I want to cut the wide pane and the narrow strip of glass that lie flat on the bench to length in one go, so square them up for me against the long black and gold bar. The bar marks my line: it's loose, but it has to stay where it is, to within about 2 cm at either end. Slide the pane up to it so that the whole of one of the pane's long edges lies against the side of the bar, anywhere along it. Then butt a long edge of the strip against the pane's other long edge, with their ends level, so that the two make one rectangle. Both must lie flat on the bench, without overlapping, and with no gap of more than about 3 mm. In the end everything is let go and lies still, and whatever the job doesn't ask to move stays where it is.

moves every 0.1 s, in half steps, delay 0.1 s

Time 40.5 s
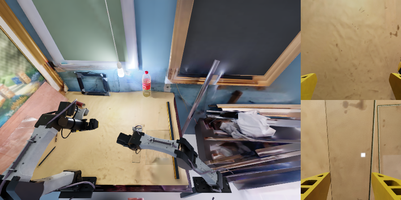C548 R478706336498589545600503498052 L408667344526588540596472499094

R494506501 L498504499
R496506499 L500504497
R496504499 L500504497
R497504500 L500504497
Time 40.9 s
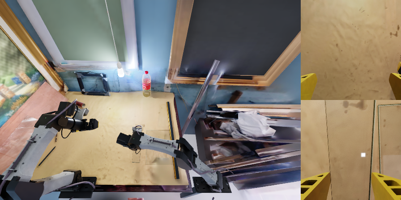C548 R478707336498589545600503498052 L408667344526588540596472499094

L500504497
L500504497
R504522501494500498500 L498504499
R512542501490498497500 L498504499
R520556500485498497500 L500504500
R532564494481496491500 L501504498
R532554496480496490500 L500504500
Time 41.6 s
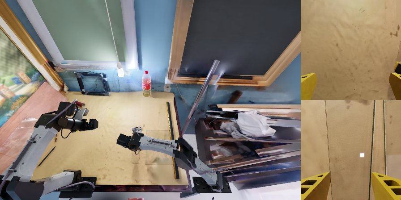C548 R477711336497590543600504498052 L408667344526588540596472499094

R526534499485496494500 L500504500
R521532498486496495500 L501504498
R522534494488494493500 L500504500
R522534494488494493500 L501504498
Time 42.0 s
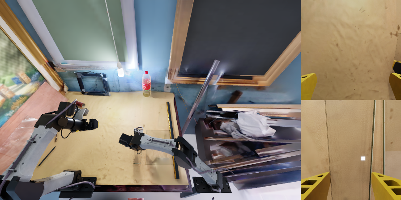C548 R479715336498592540600502499052 L408667344526588540596472499094

R524532495486496495500 L501504498
R524532498486496495500 L501504498
R524532498486496495500 L500504500
R522526497488496493500 L501504498
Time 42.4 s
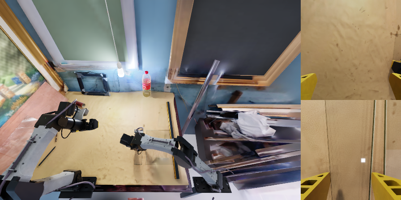C548 R480718336499593537600502499052 L408667344526588540596472499094

R519522494489496495500 L501504498
R518518493491496496500 L501504498
R519518494491498496500 L501504498
R518518496492498494500 L501504498
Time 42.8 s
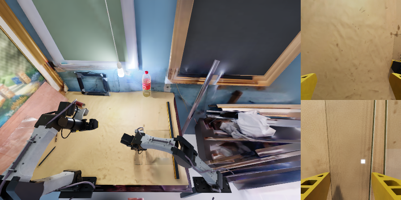C548 R480719336499593536600501500052 L408667344526588540596472499094

R518514496491498496500 L500504500
R517514497492498497500 L500504500
R517514497492498497500 L501504498
R518514496492498494500 L501504498
R518514496492498494500 L500504500
R517514497494498495500 L500504500
R517514497494498495500 L500504500
R517514497494498495500 L500504500
R517514497494498495500 L501504498
R518514496492498494500 L501504498
R517512497494498495500 L500504500
R512508497495498496500 L500504500
